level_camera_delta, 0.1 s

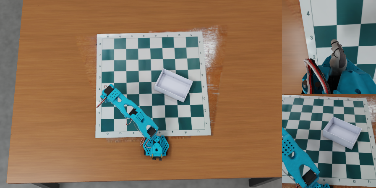R -141 1558 515, -2 100 6, 100 3 -3, 1. Camera 1629, 0 94 33, 100 0 0

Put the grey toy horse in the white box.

R511486507500504500499
